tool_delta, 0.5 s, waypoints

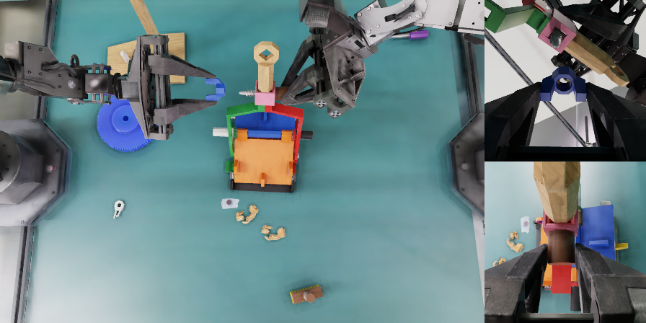R 41 598 244, -71 67 -21, 3 33 94, 20. L -77 583 244, 100 -1 -4, 3 -55 83, 32. Camera 792, -4 97 22, 100 5 0

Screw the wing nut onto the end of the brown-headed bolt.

R500500500500500500480 L521492500502501491468
